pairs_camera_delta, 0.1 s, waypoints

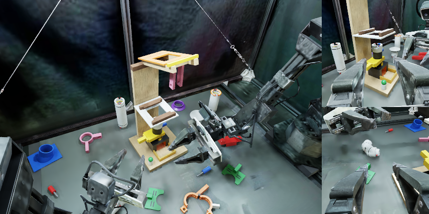R 39 135 625, -91 38 -14, -36 -59 72, 39. L -72 129 575, 38 -73 57, 92 26 -28, 45. Camera 633, 1 -74 -67

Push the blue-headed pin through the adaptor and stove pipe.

R: position x=+93 y=+21 z=+50 rotation rx=+9.6 ry=+4.0 rz=-19.0 grip=-1 | L: position x=+0 y=+0 z=+0 rotation rx=+0.1 ry=+0.0 rz=+0.1 grip=-1
